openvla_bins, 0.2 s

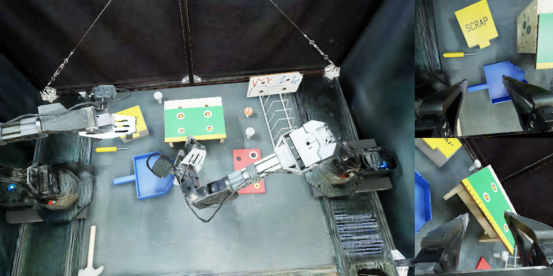R -70 22 906, -24 -65 72, 46 -73 -51, 59. L -273 -9 863, -1 11 99, 100 -7 2, 58. Camera 983, -2 -42 -91

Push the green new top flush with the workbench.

131 127 127 110 126 149 254 128 128 128 128 128 128 255
